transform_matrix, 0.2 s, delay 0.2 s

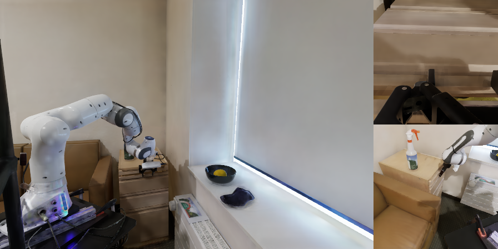R 730 88 -68, 21 24 -95, -72 69 1, 73. Camera -382 -806 542, 89 44 -14, 45 -89 2
matrix: -0.661 -0.719 0.215 0.730 -0.680 0.695 0.235 0.088 -0.319 0.009 -0.948 -0.068; gripper: 0.073

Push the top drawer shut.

matrix: -0.672 -0.704 0.229 0.743 -0.666 0.710 0.231 0.095 -0.325 0.002 -0.946 -0.079
